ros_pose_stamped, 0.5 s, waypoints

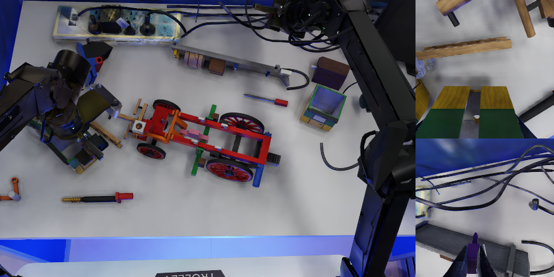R 544 -194 168, 55 22 -80, -7 -95 -31, 12. L 310 213 73, 1 -1 -100, -72 -69 0, 70. Camera -4 10 856, 38 -7 -92, -4 -100 6
right_pose: {position: {x: 0.5436, y: -0.1937, z: 0.1677}, orientation: {x: -0.946, y: 0.080, z: -0.281, w: 0.143}}
right_gripper: {position: 0.0116}
left_pose: {position: {x: 0.3103, y: 0.2126, z: 0.0728}, orientation: {x: 0.920, y: -0.392, z: 0.009, w: 0.004}}
left_gripper: {position: 0.0698}

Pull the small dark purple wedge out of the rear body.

right_pose: {position: {x: 0.5250, y: -0.0686, z: 0.2689}, orientation: {x: -0.825, y: -0.057, z: -0.494, w: 0.269}}
right_gripper: {position: 0.0000}
left_pose: {position: {x: 0.3102, y: 0.2126, z: 0.0728}, orientation: {x: 0.920, y: -0.392, z: 0.009, w: 0.004}}
left_gripper: {position: 0.0286}
